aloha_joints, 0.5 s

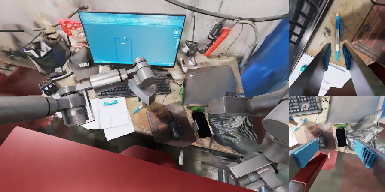R joints 140 -105 53 111 16 -140 -139, 332 -201 259, 34 8 -94, 21 -98 0, 74. L joints -126 -105 147 -59 -21 90 -23, 408 112 57, 3 -2 -100, -54 -84 0, 24. Torso joints 194. Base. Head 15 60. Camera 55 20 724, 50 11 -86, 24 -97 1
[-2.197, -1.835, 2.568, -1.029, -0.373, 1.563, -0.409, 0.33, 2.445, -1.841, 0.921, 1.939, 0.280, -2.445, -2.424, 1.00, 0.194, 0.000, 0.000, 0.000, 0.261, 1.048]

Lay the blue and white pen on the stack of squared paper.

[-2.224, -1.874, 2.557, -0.917, -0.382, 1.531, -0.389, 0.32, 2.445, -1.841, 0.921, 1.939, 0.280, -2.445, -2.424, 1.00, 0.194, 0.000, 0.000, 0.000, 0.260, 1.047]
